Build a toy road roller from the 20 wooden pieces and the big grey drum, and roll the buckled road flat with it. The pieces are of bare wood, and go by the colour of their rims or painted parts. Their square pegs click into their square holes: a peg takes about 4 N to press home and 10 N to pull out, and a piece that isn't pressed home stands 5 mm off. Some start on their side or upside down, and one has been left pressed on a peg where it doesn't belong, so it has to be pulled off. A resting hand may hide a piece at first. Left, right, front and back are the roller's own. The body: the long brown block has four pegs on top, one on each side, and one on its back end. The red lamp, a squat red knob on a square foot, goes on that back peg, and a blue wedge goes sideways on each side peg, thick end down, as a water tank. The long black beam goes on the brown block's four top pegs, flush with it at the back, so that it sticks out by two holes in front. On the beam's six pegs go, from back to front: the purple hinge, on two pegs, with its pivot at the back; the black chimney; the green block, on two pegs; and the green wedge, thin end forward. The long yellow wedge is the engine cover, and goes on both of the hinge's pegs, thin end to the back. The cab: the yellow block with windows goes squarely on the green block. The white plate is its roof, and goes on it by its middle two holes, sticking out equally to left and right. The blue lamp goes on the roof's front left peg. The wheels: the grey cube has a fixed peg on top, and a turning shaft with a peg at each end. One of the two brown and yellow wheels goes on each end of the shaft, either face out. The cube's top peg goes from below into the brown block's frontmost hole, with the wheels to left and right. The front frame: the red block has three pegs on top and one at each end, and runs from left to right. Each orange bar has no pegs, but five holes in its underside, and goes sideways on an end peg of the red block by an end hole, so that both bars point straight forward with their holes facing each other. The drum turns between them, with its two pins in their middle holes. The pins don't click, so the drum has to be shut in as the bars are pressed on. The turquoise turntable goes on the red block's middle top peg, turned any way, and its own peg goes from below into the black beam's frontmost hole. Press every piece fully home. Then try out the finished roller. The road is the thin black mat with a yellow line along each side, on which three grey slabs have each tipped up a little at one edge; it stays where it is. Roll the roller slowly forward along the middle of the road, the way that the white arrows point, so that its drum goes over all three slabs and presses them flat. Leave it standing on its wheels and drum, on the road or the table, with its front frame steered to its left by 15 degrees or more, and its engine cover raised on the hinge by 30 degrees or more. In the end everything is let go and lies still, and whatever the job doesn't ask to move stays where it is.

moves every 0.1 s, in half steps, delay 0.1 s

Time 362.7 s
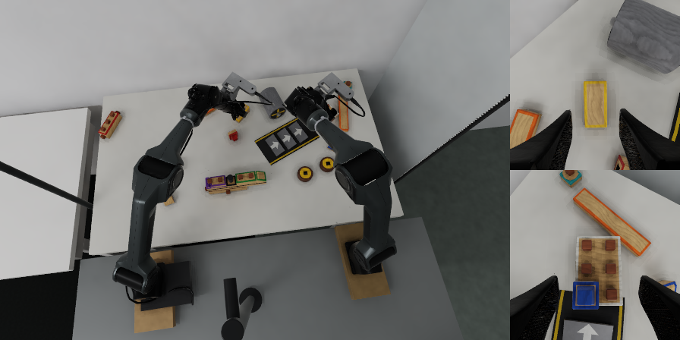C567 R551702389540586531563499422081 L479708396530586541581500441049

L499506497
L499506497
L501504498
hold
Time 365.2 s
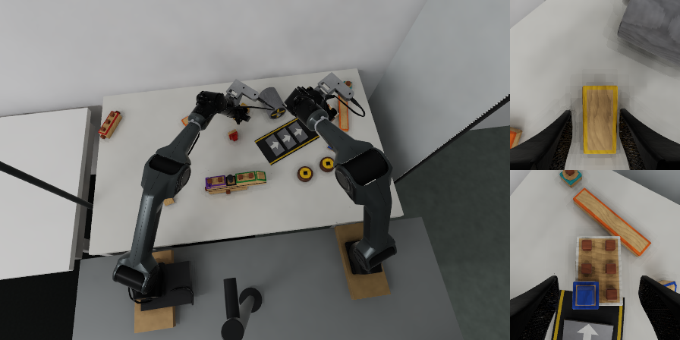C567 R551702389540586531563499422081 L481721399529587540582499442049

L507502500502504501460
L504500501500502500466
L503500499500502500471
L501500498500502500471
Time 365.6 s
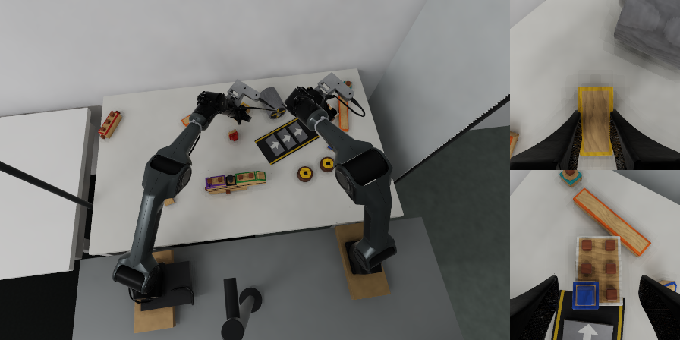C567 R551702389540586531563499422081 L482721400530586540581499442030

L501502498500502500471
hold
hold
hold
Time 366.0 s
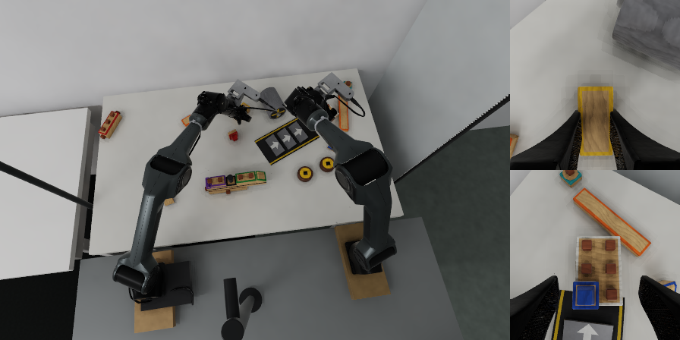C567 R551702389540586531563499422081 L482721400530586540581500441030

hold
L494466494499502502490
L489432491499504502490
L478408461498518503490
L467392437499530504490
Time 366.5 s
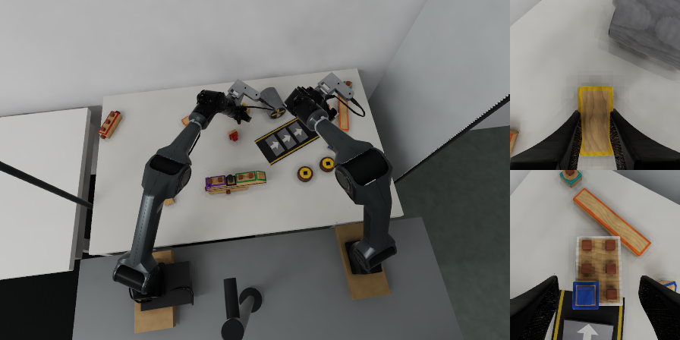C567 R551702389540586531563499422081 L482716397531588537579499438030

L464404424502536504490
L461430424501534503490
L467454430499528502490
L471466428497526501490
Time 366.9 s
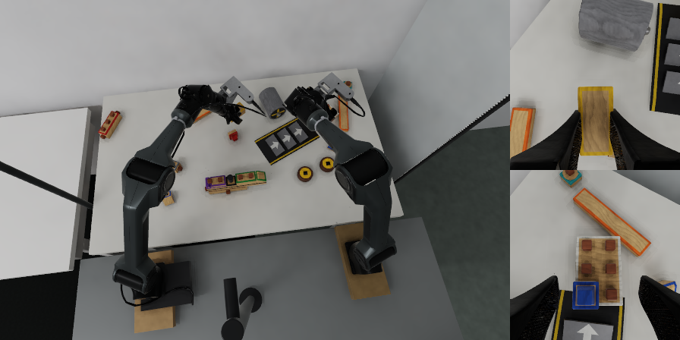C567 R551702389540586531563499422081 L477701385536587533565502424030

L471470424498526499490
L473474425497524498490
L475478421498524496490
L476482417498524496490
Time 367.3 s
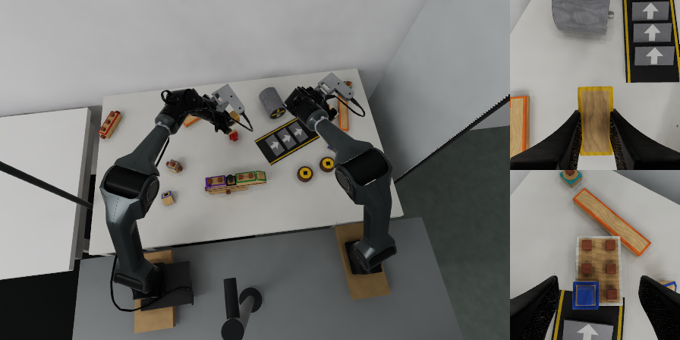C567 R551702389540586531563499422081 L473695373541587528553503415030

L477486415498524496490
L480490415499522494490
L481494413499522494490
L484500412499522494490
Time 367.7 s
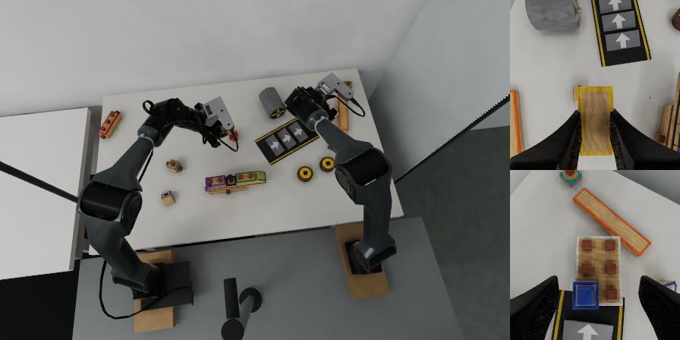C567 R551702389540586531563499422081 L470691361545586526542505409030

L485506411499520494490
L486510409497520493490
L487514415496518492490
L490518417497518491490
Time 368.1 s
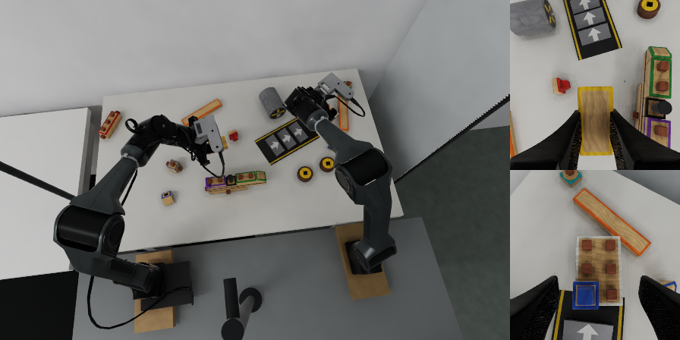C567 R551702389540586531563499422081 L466688347549584524531510405030

L491522415497518491490
L497524438493512493490
L500528445490510493490
L501530448488508492490
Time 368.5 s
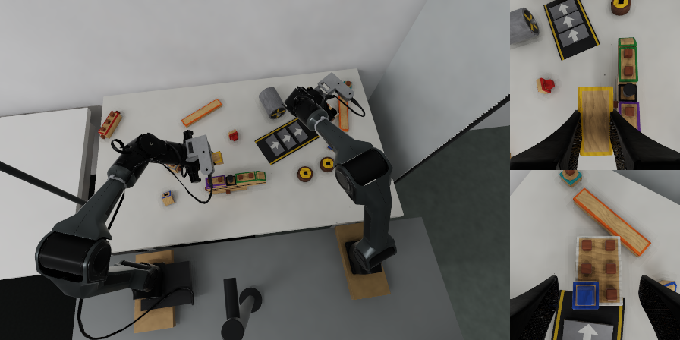C567 R551702389540586531563499422081 L464687336553581525522515404030

L500532445488508492490
L503530456488508492490
L504536464486506493490
L505540470484504492490
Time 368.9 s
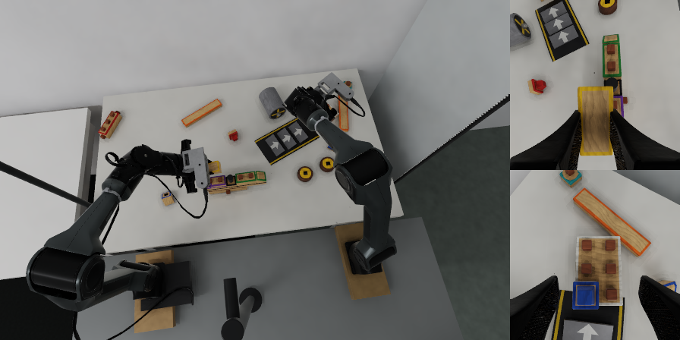C567 R551702389540586531563499422081 L463688329555580525518518403030

L506544473483502493490
L507542476483502493490
L508540477483502493490
L508538477481502492490
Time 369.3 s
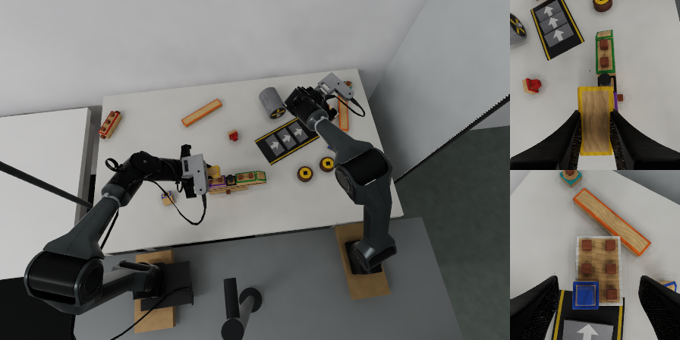C567 R551702389540586531563499422081 L463691327555579525516520403030

L509538475481504492490
L508536477481502492490
L508532481481502492490
L508528484481500492490
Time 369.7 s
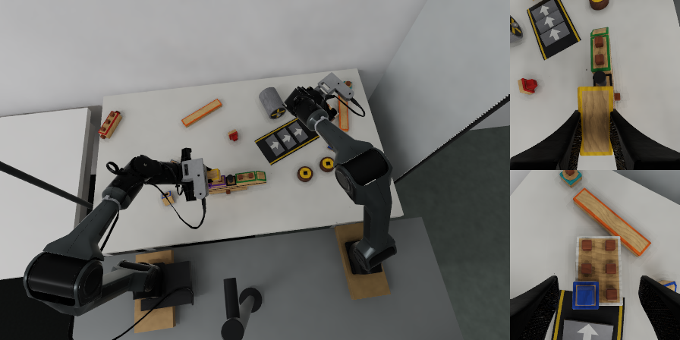C567 R551702389540586531563499422081 L462692326555579526515521403030

L510526485481500492490
L511526483478502493490
L511526483478502493490
L508524484480502494490
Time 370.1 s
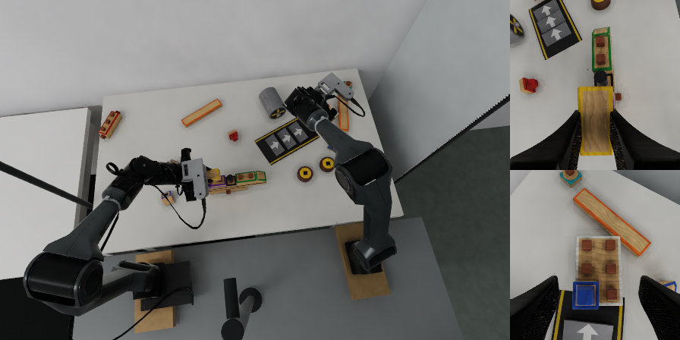C567 R551702389540586531563499422081 L463693326556579525516520403030

L508516488486502496490
L506508492492502497490
L503504495
hold
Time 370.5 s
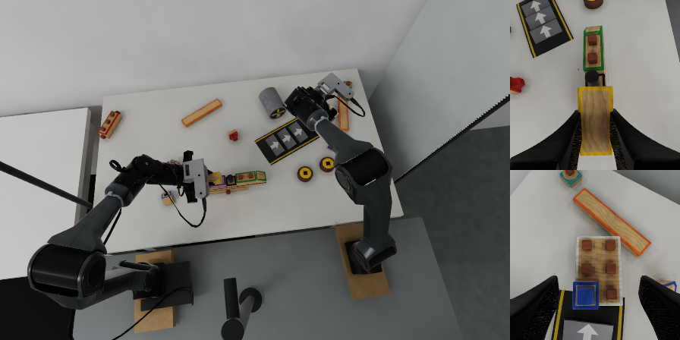C567 R551702389540586531563499422081 L463695324558579520516513402030

hold
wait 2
L503502502
L507506504
L504510505
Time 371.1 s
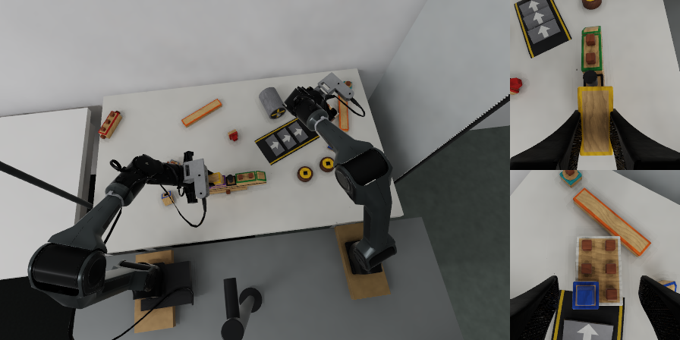C567 R551702389540586531563499422081 L464696324558579519516511402030

L501510506
L502510504
L501510503
L500512500
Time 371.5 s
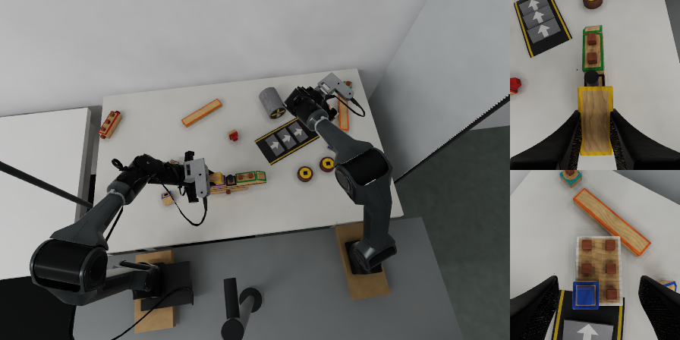C567 R551702389540586531563499422081 L464697325558579519516511402030

L500512500
L501512498
L501510498
L499508497
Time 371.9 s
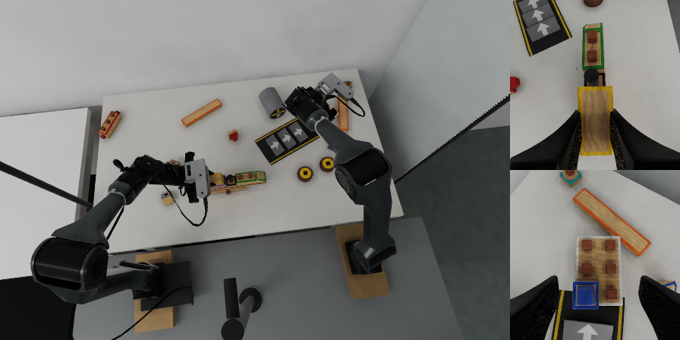C567 R551702389540586531563499422081 L464698325558579519516512402030

L499506497
L499506497
L499506497
L499506497
L499506497
L499506497
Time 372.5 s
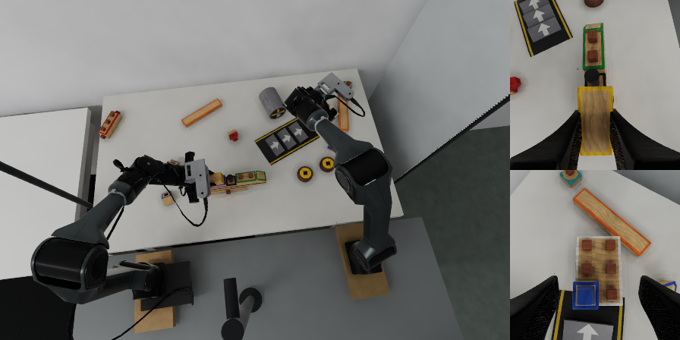C567 R551702389540586531563499422081 L464698325559579520516512402030

L499506497
L503502499
L506498502
L507498504
L506498506500498500490
L504498508
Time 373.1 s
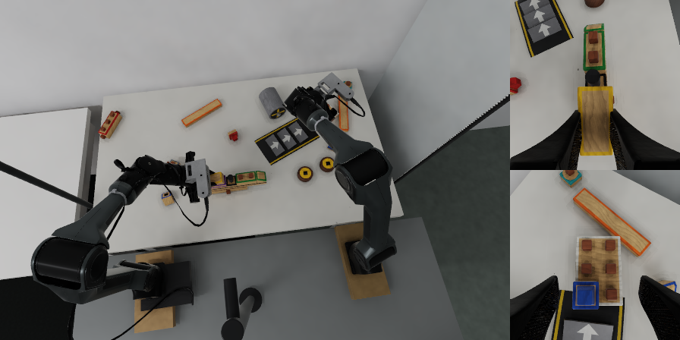C567 R551702389540586531563499422081 L464698325558579520517512402030

L506500509
L508500510
L507500512
L507502512498500506490
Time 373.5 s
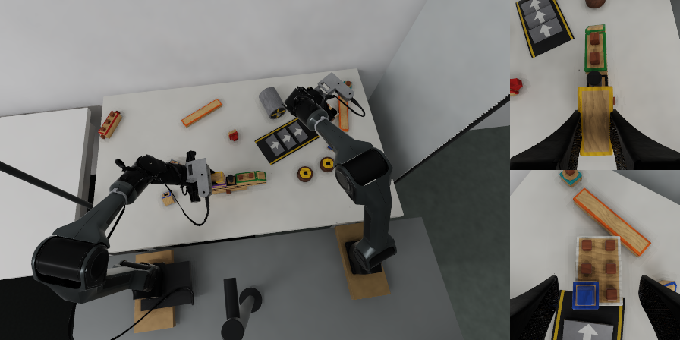C567 R551702389540586531563499422081 L465698326558579520517513402030

L508500510497500512490
L506500509493500514490
L504502508492500516490
L503502507488500514490
